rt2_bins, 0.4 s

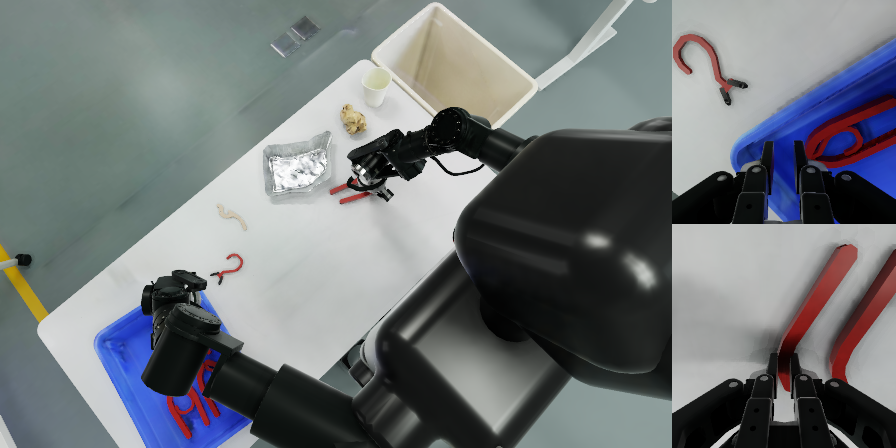R 340 -181 17, 1 -17 -99, 100 6 0, 13. L 400 358 108, 12 4 -99, -74 67 -7, 19. Camera 112 169 1121, 19 -18 -96, -67 -74 0

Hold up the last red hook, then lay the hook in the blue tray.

0 128 128 129 128 129 127 255 146 99 122 132 123 72 199
